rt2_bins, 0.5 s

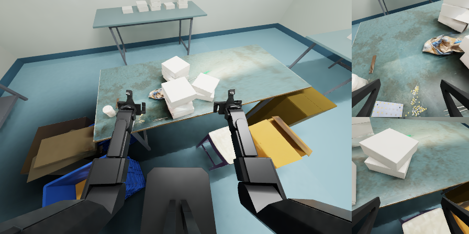R 612 -272 159, 85 -10 -52, -3 -99 13, 99. L 606 275 154, 83 12 -54, 4 -99 -14, 99. Base. Camera 217 23 672, 50 0 -87, 0 -100 0

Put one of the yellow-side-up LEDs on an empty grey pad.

0 128 128 128 128 128 128 3 128 128 128 128 128 128 0 136 127 127
